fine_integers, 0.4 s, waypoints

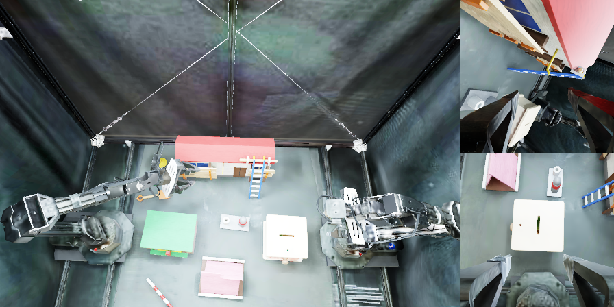R -4 -301 340, 1 45 -89, 100 0 1, 54. L 191 118 196, 38 -77 -51, 46 -32 83, 55. Camera -216 4 1238, 43 -1 -90, 2 -100 2
-402,-30084,33966,-19596,-19645,-4765,5444,19138,11835,19615,19688,7592,1144,5513

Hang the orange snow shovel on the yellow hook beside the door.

-403,-30089,33962,-19606,-19653,-4751,5436,18755,19551,13003,20948,12479,-243,5583
